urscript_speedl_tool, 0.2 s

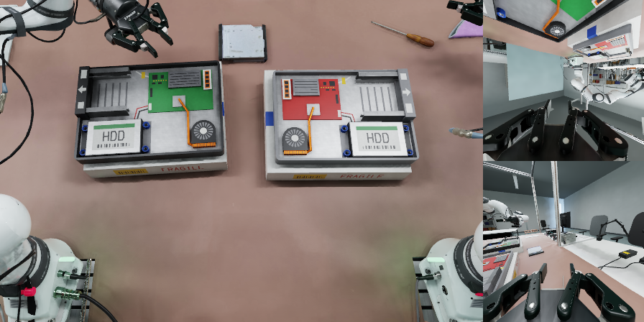R 592 841 805, -85 21 48, 49 2 87, 52. L -185 714 551, 71 4 -71, 71 0 71, 40. Camera 1042, 0 94 35, 100 0 0

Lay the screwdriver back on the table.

speedl(in_tool([0.003, 0.002, -0.001, 0.00, 0.00, 0.00]), a=5) # right
rq_move(102) # right
speedl(in_tool([0.000, 0.000, 0.000, 0.00, 0.00, 0.00]), a=5) # left
rq_move(141) # left
